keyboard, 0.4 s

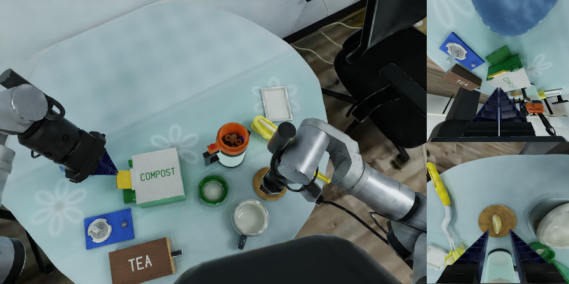R 163 829 223, 0 100 1, -64 0 -77, 48. L -251 728 220, 39 91 -13, 32 0 95, 4. Camera 867, 0 92 38, 100 0 0

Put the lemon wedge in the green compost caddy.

R> d1 f14 w1 x41 L> x1
